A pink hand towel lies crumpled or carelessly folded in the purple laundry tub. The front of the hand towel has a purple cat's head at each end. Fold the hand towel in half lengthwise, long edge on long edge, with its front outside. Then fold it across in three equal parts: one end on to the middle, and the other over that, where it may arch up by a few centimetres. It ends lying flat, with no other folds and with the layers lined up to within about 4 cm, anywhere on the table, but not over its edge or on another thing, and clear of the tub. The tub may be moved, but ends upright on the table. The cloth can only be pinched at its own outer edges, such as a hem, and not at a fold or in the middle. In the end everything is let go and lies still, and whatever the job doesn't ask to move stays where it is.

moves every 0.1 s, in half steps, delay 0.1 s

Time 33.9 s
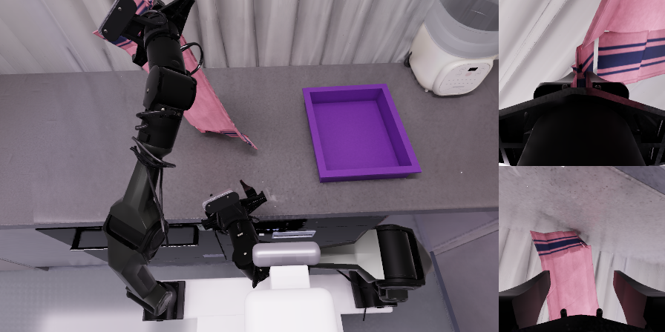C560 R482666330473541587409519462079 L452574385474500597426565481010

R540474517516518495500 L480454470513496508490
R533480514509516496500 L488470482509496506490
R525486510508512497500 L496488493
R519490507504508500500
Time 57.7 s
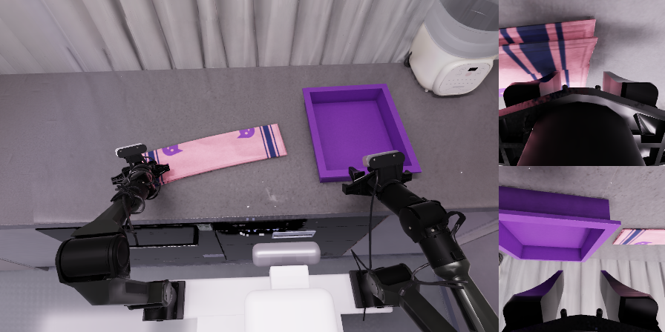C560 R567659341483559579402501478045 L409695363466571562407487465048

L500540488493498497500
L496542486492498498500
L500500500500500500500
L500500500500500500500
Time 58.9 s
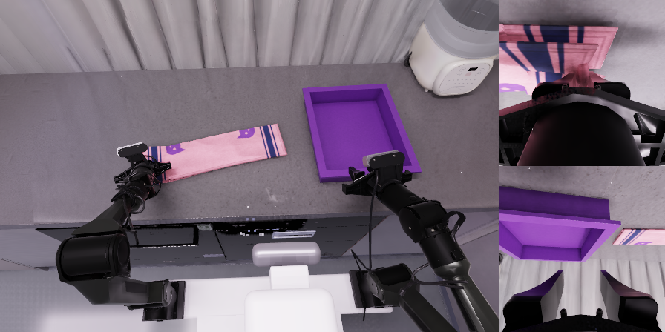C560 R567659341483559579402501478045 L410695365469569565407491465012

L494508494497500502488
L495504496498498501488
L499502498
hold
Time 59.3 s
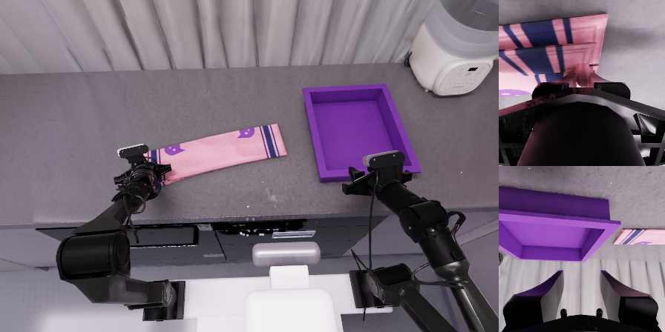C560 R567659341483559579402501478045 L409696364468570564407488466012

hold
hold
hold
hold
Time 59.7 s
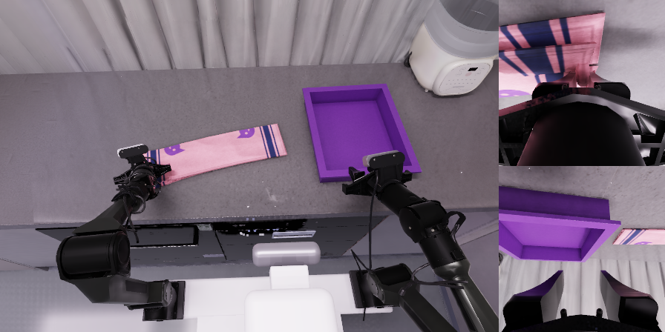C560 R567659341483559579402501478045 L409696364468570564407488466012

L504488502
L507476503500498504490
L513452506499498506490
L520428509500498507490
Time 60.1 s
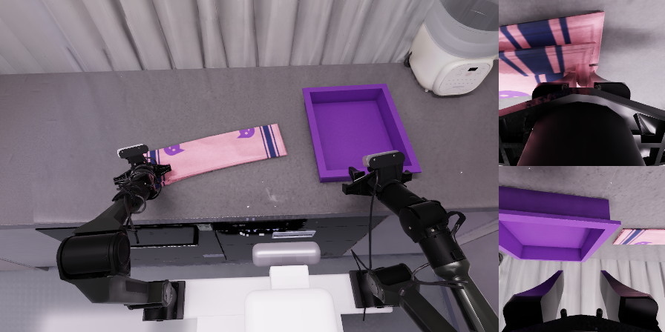C560 R567659341483559579402501478045 L409695363465571561408486464012

L526408514499500503490
L533400517499502498490
L549396523500506496490
L563392528500510496490
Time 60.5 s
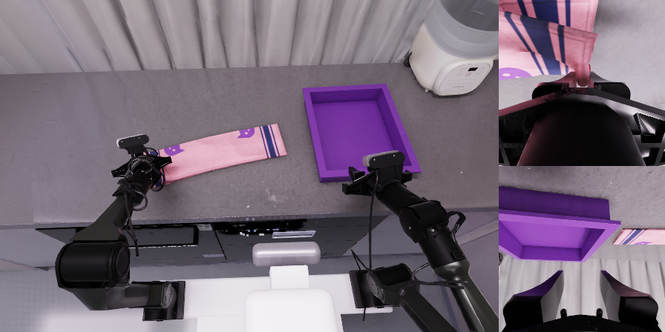C560 R567659341483559579402501478045 L412684364461574555410482461012

L585386535501512502490
L598382541503514508490
L613396546501516516490
L623412549500516522490
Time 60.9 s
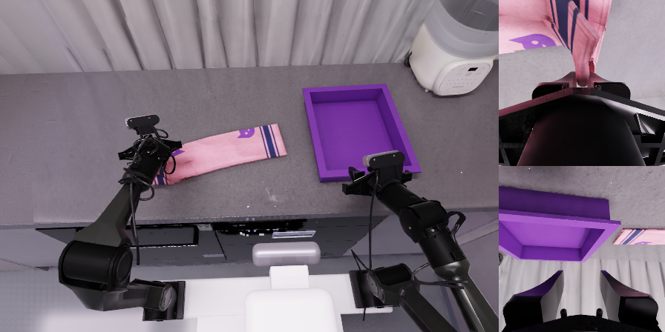C560 R567659341483559579402501478045 L426669368461575553409478465012

L629434552500518526490
L630446554504518528490
L631466555509524528490
L630480554512530526490
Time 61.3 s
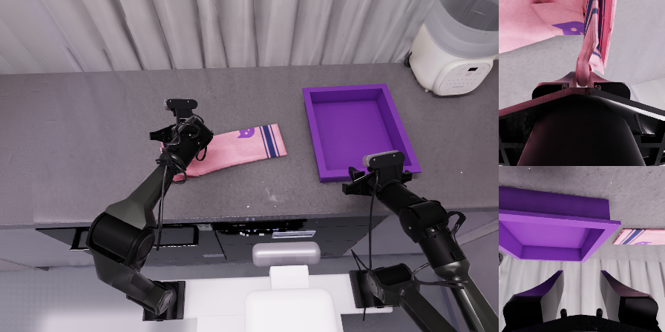C560 R567659341483559579402501478045 L448665375456573552410463476012

L625504553511530524490
L618520550511530524490
L603536545510524522490
L595546541509520518490
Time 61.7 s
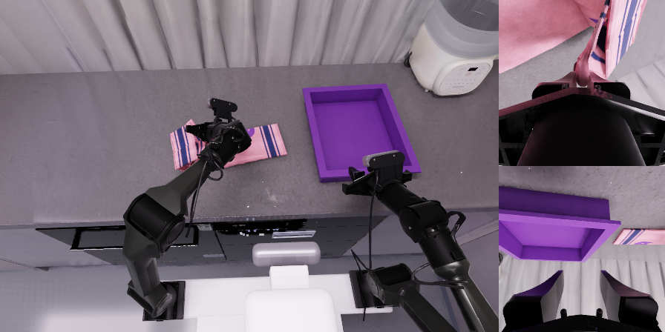C560 R567659341483559579402501478045 L465671382452566558415448489012

L591566534507514507490
L590584528504510500490
L565550522508508497490
L541502519512508497490
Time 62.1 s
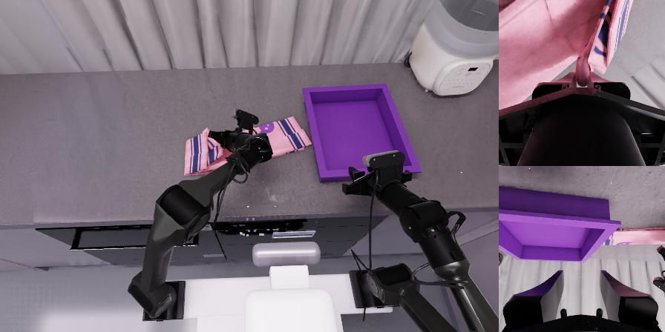C560 R567659341483559579402501478045 L475685385450564559419441495012

L526488511512504490514
L523488509511502491511
L522486507511504491508
L513468506511504495500
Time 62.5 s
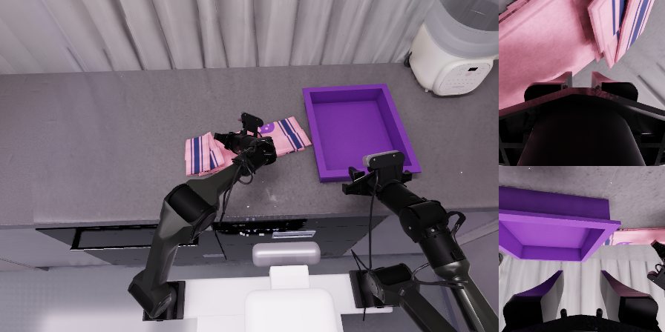C560 R567659341483559579402501478045 L478690386451564559418442495022

L508454509511504495500
L508454509512504497500
L513440501513508494518
L517432494513510494518
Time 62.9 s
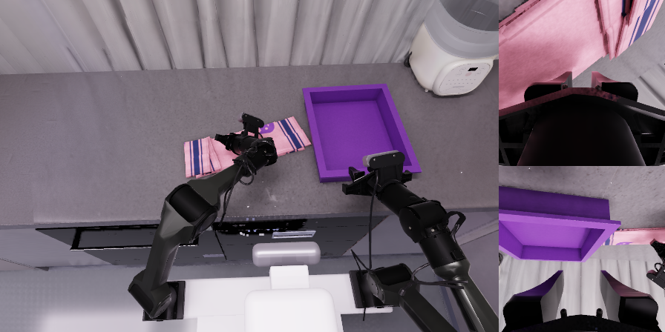C560 R567659341483559579402501478045 L479689386452564560418443495026

L541422483514512484510
L561420477513512475500
L600450500511506455500
L633478526511498436500
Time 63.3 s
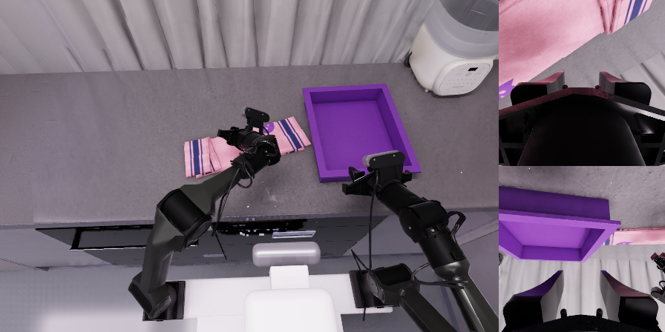C560 R567659341483559579402501478045 L488676383464564567411455495039

L651504545508492424508
L659524550505490420508
L645542547503492427506
L632550541503494431500
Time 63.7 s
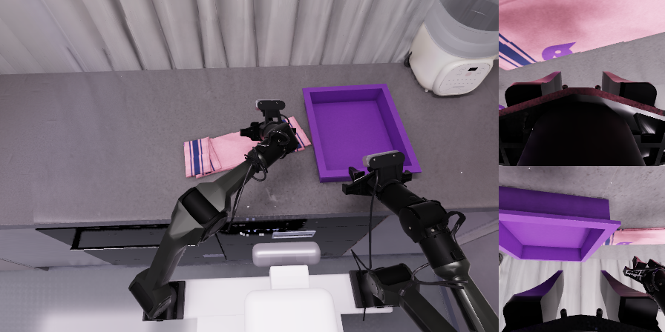C560 R567659341483559579402501478045 L510680390485573567401493485047

L590556528502496456500
L554556517501500473500
L530528509503502486500
L522500507505504490500
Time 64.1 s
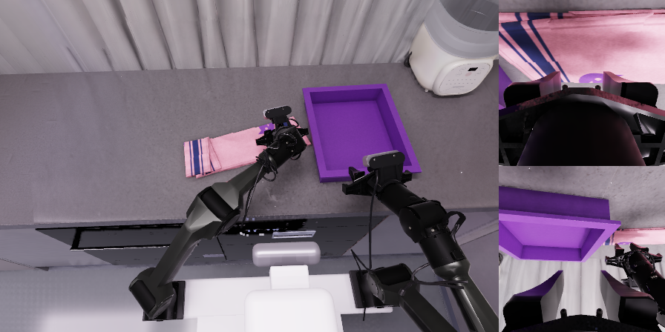C560 R567659341483559579402501478045 L519693393492576565402507479048

L519484507506506491500
L519478507506506491500
L519478507506506491500
L519478507506506491500
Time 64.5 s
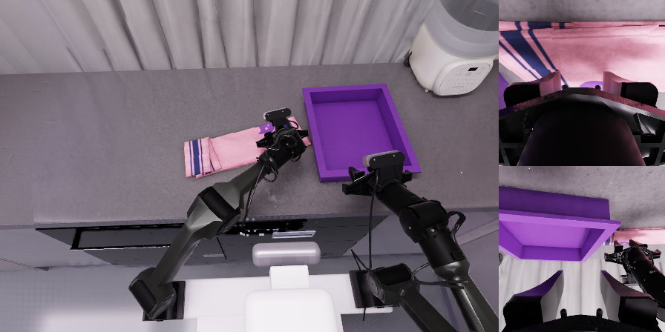C560 R567659341483559579402501478045 L519694393492576565403508479048

L516480506506506491500
L512482504506504494500
L506486501
L502490499
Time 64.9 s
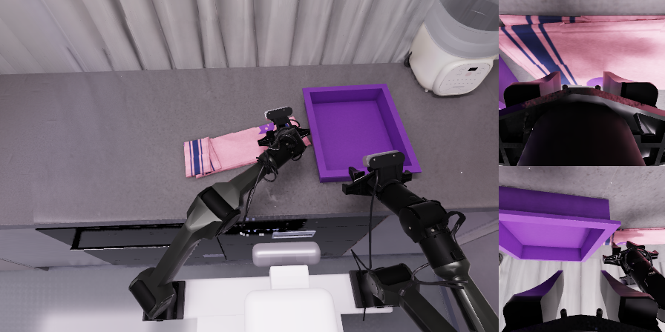C560 R567659341483559579402501478045 L521692394496574567402512482048

L499496498
hold
hold
hold
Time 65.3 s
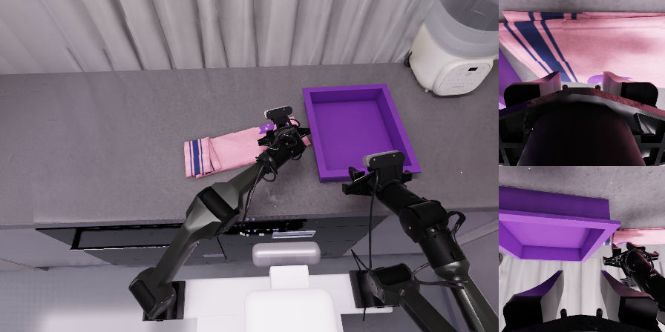C560 R567659341483559579402501478045 L521691393496574567402512482048

hold
hold
L473490496498500504500
L445480493497500509500
L399464487497500514508
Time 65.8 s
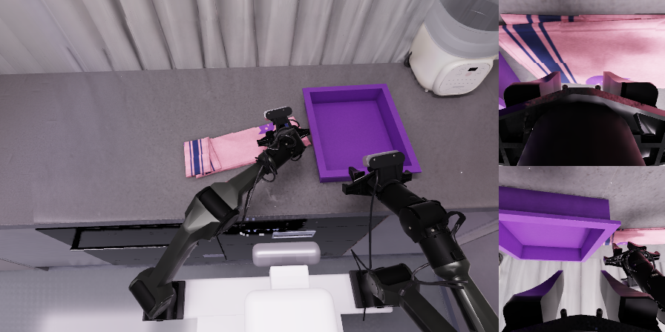C560 R567659341483559579402501478045 L519690392496575566402511482048

L362454485498500516508
L337458487499498517507
L329466487499496517500
L330488484498496518500
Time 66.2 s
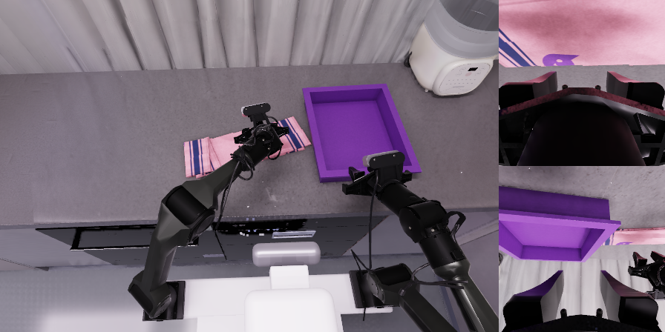C560 R567659341483559579402501478045 L496681388490575566402504481058

L330504481496494519500
L340526482495494518500
L349542484495492515500
L393558489495496510500
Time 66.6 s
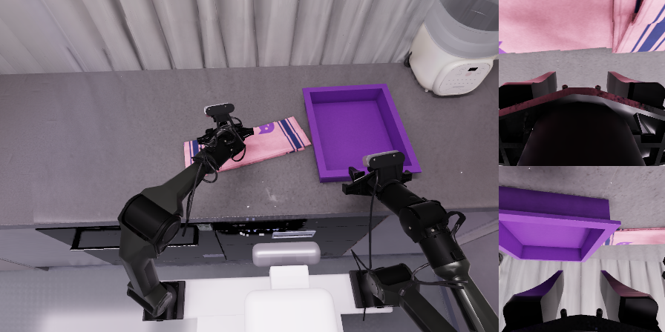C560 R567659341483559579402501478045 L472679385484574566402498478058

L429570494494498506500
L466558498495498503500
L484544501494498502500
L489530502494496502500
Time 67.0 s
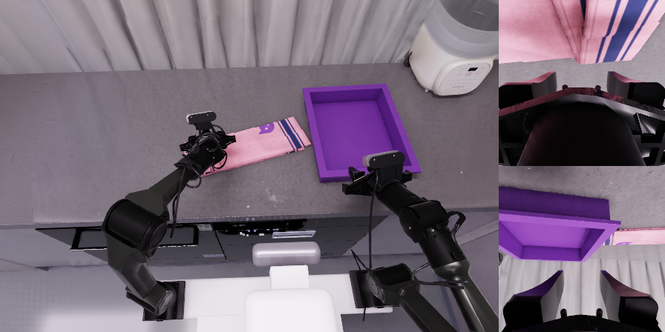C560 R567659341483559579402501478045 L461684383482573566403496478058

L491526501492496503500
L490528499492496503500
L488528500493496504500
L491526501493496504500
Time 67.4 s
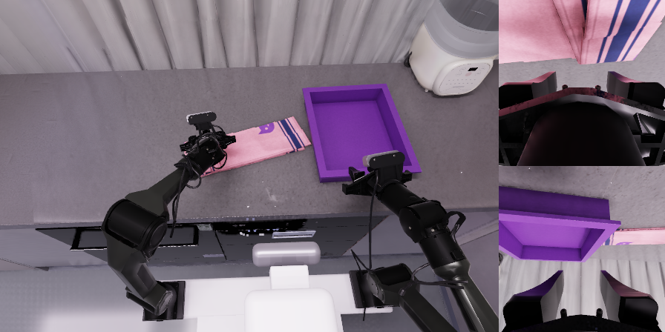C560 R567659341483559579402501478045 L461684383482573566402496478058

L493522500495496503500
L494516499
L494506499
L497502499
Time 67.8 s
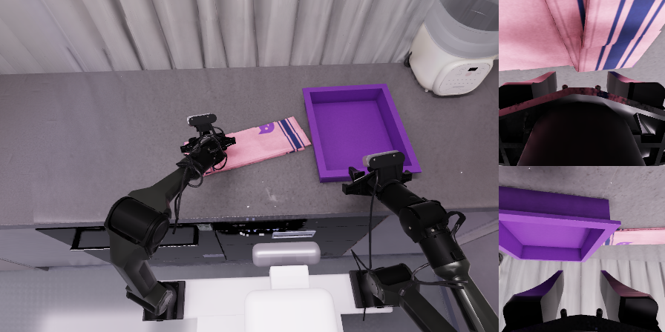C560 R567659341483559579402501478045 L461687383481574564403495477058

hold
hold
hold
hold
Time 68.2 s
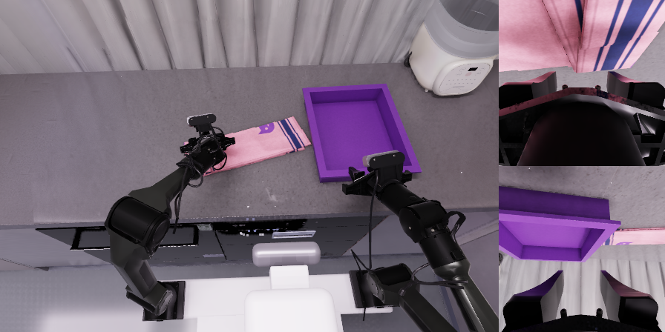C560 R567659341483559579402501478045 L460688383480574564403494476058

L500504500
L500512500
L500514500
L502518499
L504520500
L504518500
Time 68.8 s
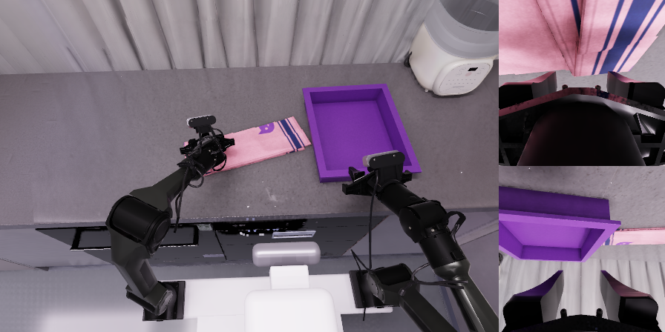C560 R567659341483559579402501478045 L460689383479574564403493475058

L506518501
L506518501
L504518500
L504518500
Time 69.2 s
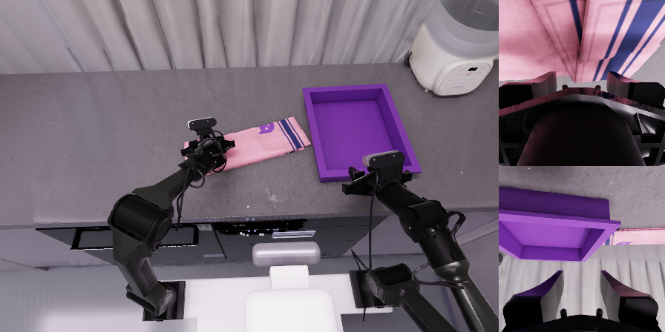C560 R567659341483559579402501478045 L460692383479574564403494476058

L504520500
L504518500
L503518498
L503522498
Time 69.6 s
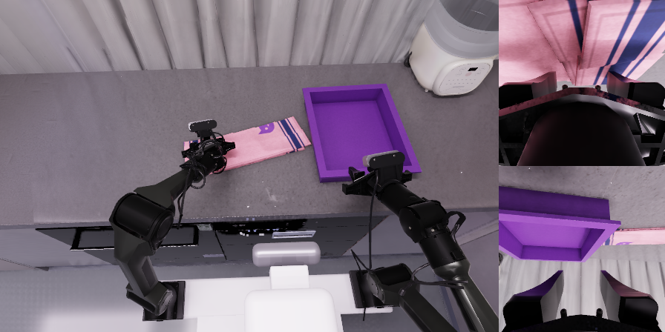C560 R567659341483559579402501478045 L460694384479573565403494476058

L502524496
L502530496
L504534495
L500500500500500500500
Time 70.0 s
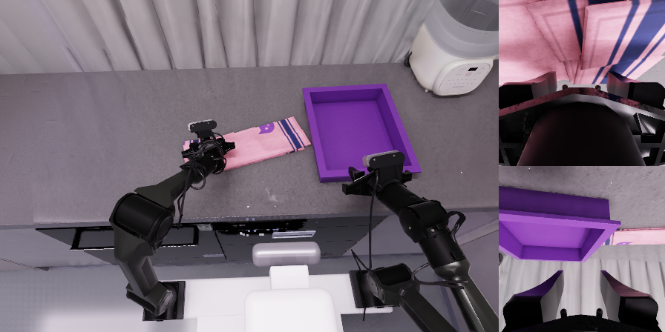C560 R567659341483559579402501478045 L460694384479572566403495476058

L500500500
L500504500
L502504499
L502504499499500498460
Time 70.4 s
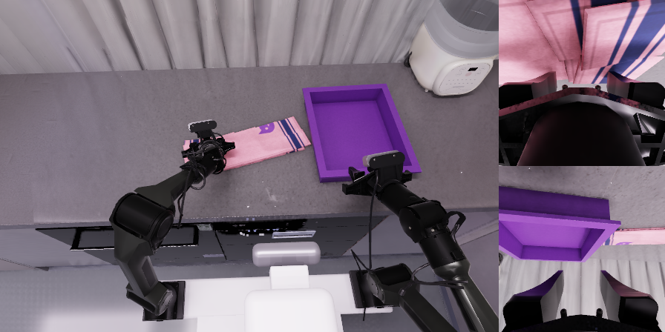C560 R567659341483559579402501478045 L460694384479572567403494476058

L502504499499500498460
L507504500499502498460
L501508497497500499474
L494508494497498502488
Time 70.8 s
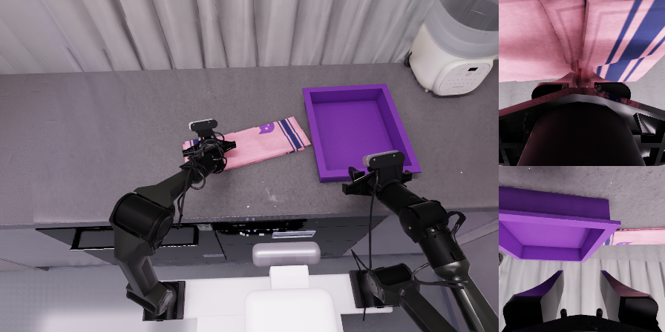C560 R567659341483559579402501478045 L461693385481571568403496478012

L495508496498498501488
L495506496498498501488
L495506496
L495506496
L498506497
L498506497
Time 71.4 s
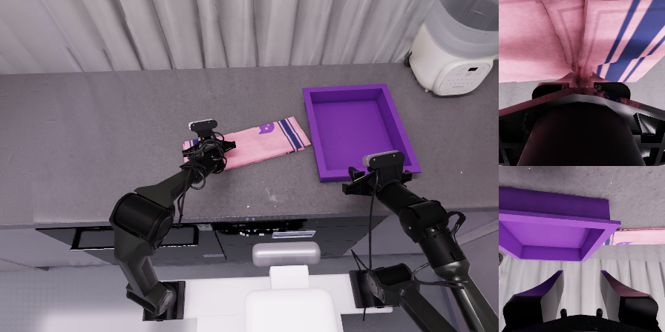C560 R567659341483559579402501478045 L460694385481571567403496477012

L498504497
L499504498
L499504498
L499504498
L499504498
L499504498
L499504498
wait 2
R487500506496494498500 L496490498499500498490
R477502515492488495500 L492478495498500497490
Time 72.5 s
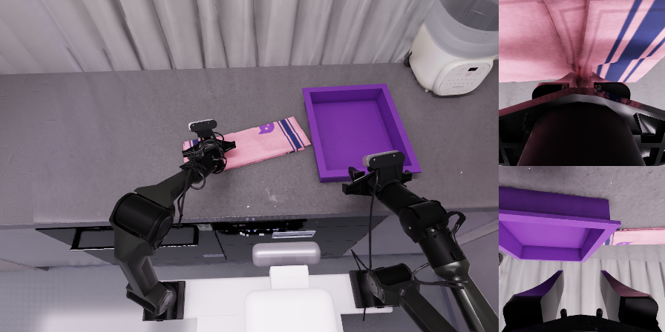C560 R567659341483559579402501478045 L460694385481571567403496477012

R447506532483472489500 L481448493498498489490
R422508546476458485500 L473420491498498482490
R407514558473448484500 L466406491503498475490
R402518561474444486500 L466394498510500467490
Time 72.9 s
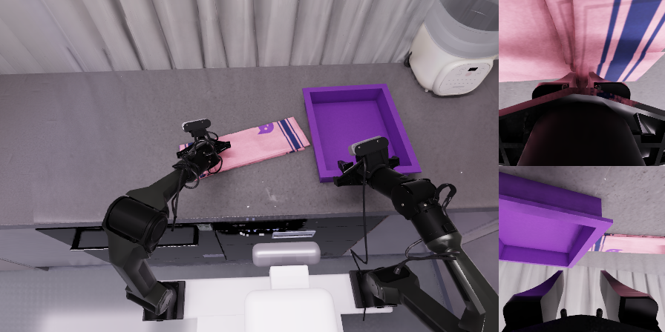C560 R559660349476567570407504464045 L456692381481577561404497474012

R402524561476442489500 L467394505518500465490
R401520557481440493500 L468398506524502463490
R403518549486442500500 L472410509525504465490
R407516541489444505500 L475420509525504465490
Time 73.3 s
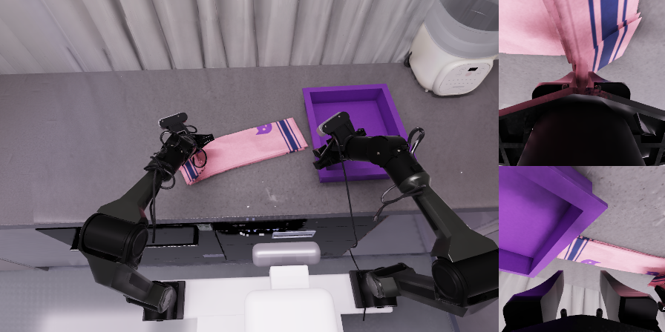C560 R543667364462579548425504434045 L446681377492580560406514468012

R416512528491448508493 L476434511523504466490
R422508520493450512493 L474440515523504466490
R426504515495454515490 L472446516526504466490
R429498512496456517493 L469446518528502465490
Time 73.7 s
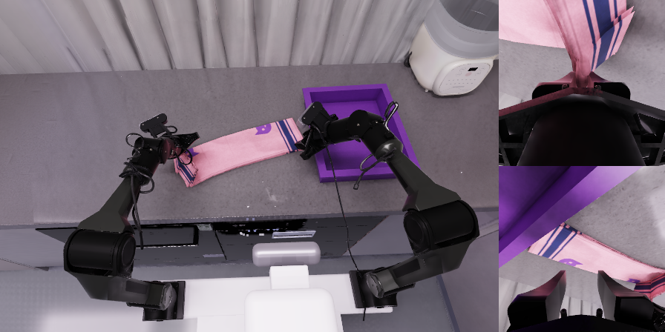C560 R532673374450580534445501417036 L440680373506581559410530469012

R430494510500456519491 L465446520531500468490
R429490508501456521494 L459446522535496470490
R429486505502456522492 L451448520538490473490
R428482504504458524495 L443450518537486476490
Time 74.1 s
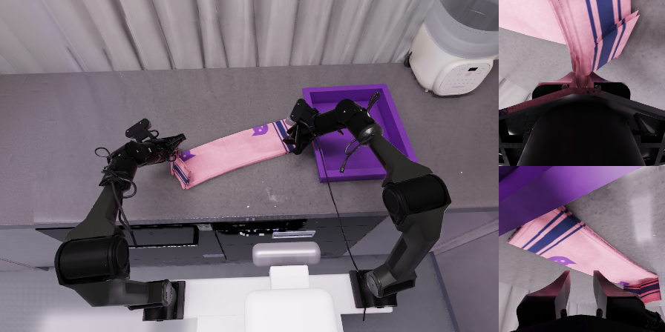C560 R524680381441577525461500408027 L436679371520576562415545472012

R431482500504464524495 L425456513535484480490
R431482497501470523500 L410462508530482483490
R434484493499478520500 L395470496524484482490
R431484490499484517500 L386478490519488481490
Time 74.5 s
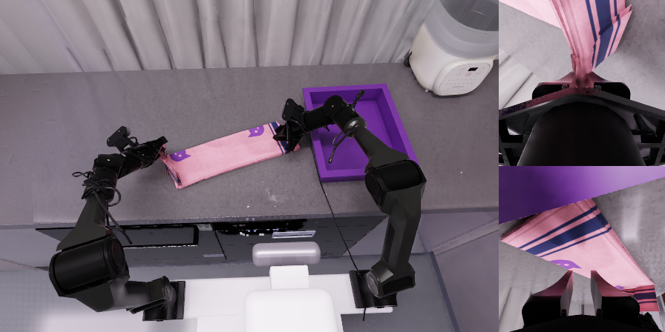C560 R515689389434573517475500403021 L423678369524565572423558473012

R433480489498488516500 L386484486519490481490
R435476492501490516500 L390488485520492480490
R445462488501490516500 L411482496522494483490
R454450484501492516500 L431478504522494486490
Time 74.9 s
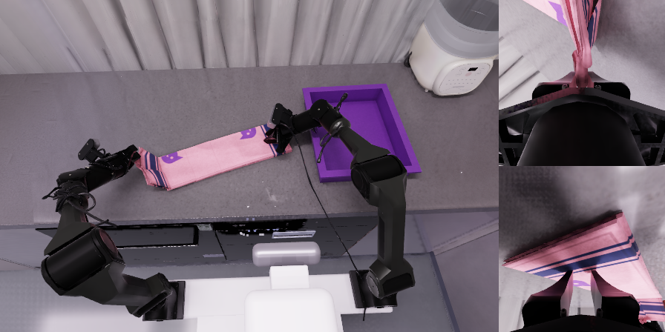C560 R508697393433573516477500403021 L406680363528560575431567473012

R466446474497492514500 L458474516519494492490
R475446469496492512500 L475470521517494496490
R478446466496492512500 L484466523515494497490
R479446464496492512500 L486464523515494497490
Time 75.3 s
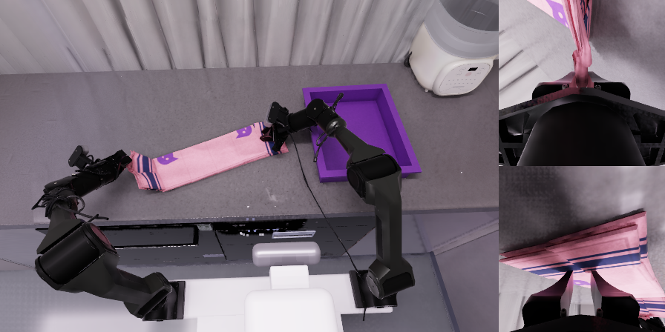C560 R506697394432572517477501403021 L402681362530558576432568474012

R481446463496492512500 L486464523515494497490
R481446463496492512500 L486464523515494497490
R483448466497492509500 L487468520515494497490
R485452474498494508500 L491472515512494497490
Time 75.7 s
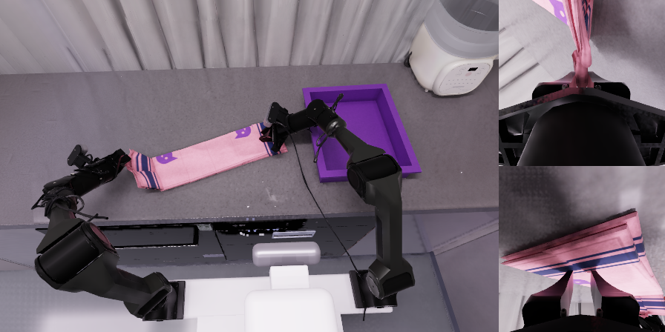C560 R505695392431571515478499403021 L401679364529556578432569475012

R492462484500496507500 L495480510508496497490
R496480493 L499488506
R499494498 L499494503
hold
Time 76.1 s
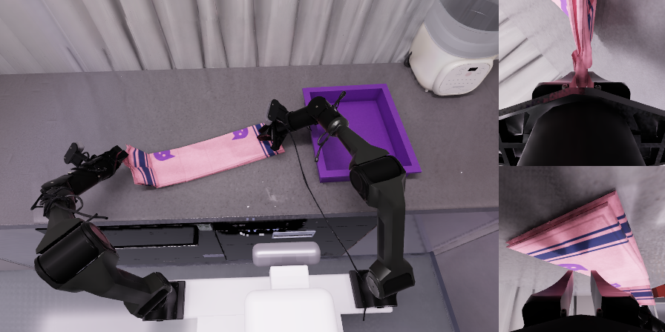C560 R504690390428568514479498402021 L400677365528553580433570476012

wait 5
R503508501
R503514501
R501516502
R500516504
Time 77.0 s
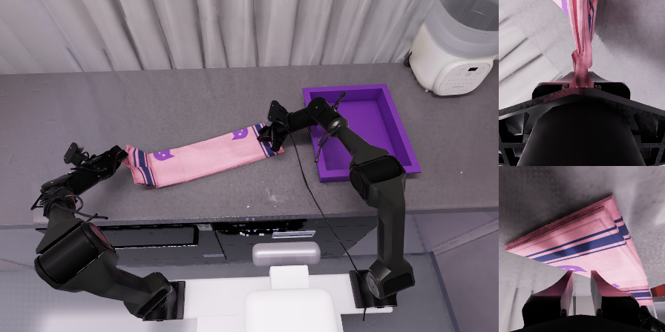C560 R504691389428568513480497402021 L400677365528553580433571476012

R500520504
R500522504
R502524506
R502526506
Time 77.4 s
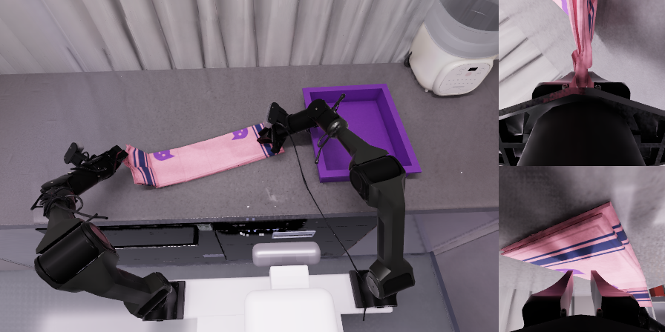C560 R504693389428568512481497402021 L400677365528553580433571476012

R502524506
R502524506
R502526506
R502524506
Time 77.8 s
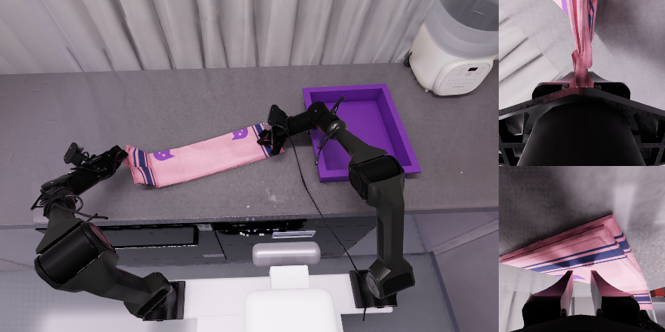C560 R504695389428568513481497402021 L400677365528553580433571476012

R503524505
R502526503
R502524503
R502528503
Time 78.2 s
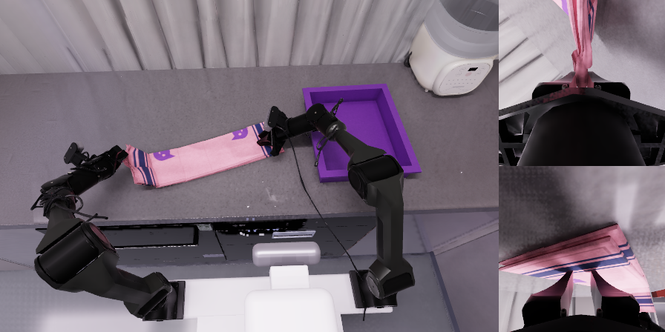C560 R504696390427567514480498402021 L400677365528553580433571476012

R504534502
R504536502
R506536501
R500500500500500500500
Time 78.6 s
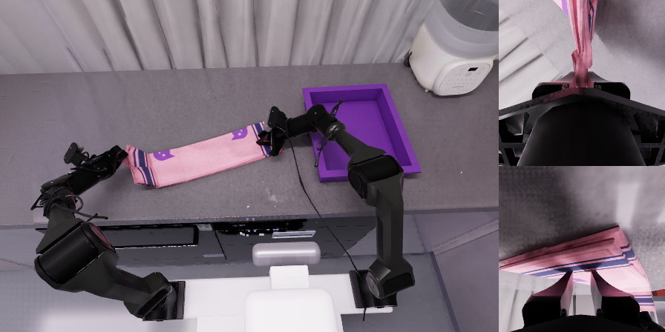C560 R503696390427566515480499402021 L400677365528553580433571476012

hold
R501504502
R501504502
R500506500
R500506500
R501506502
R501506502
R500506500
R500506500
R501506502
R500506500
R500504500
R502504499
